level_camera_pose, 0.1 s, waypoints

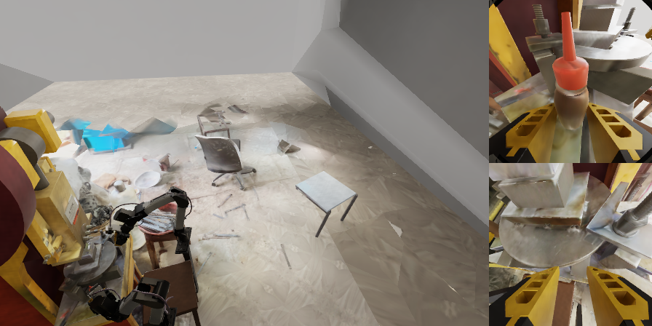R -766 1207 890, -61 68 -41, -47 10 88, 37. L -753 1259 601, -76 30 57, 60 0 80, 38. Camera 2108, 0 58 82, 100 0 0
R309802472439568459453510588037 L312815400424530557560500580038

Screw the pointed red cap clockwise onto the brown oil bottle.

R307788479435562455451511586050 L310815400425528559561496579029
